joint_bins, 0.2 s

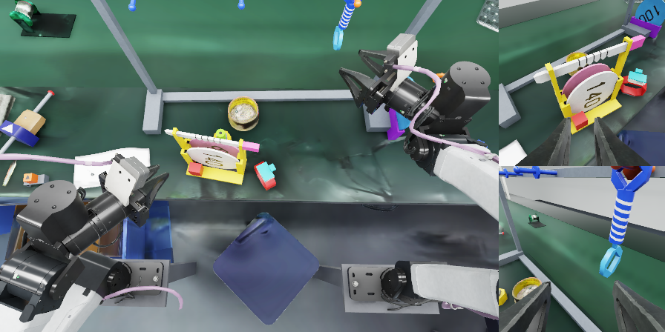R joints 0 89 43 39 -46 -7, 417 -191 240, 70 71 -9, 72 -70 3, 53. L joints -18 22 21 -26 19 10, 202 191 188, 71 -56 -43, -62 -78 -1, 20. Camera 55 3 715, 30 2 -95, 2 -100 -2

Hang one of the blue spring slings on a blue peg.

123 142 150 119 126 140 153 128 128 128 128 128 128 56
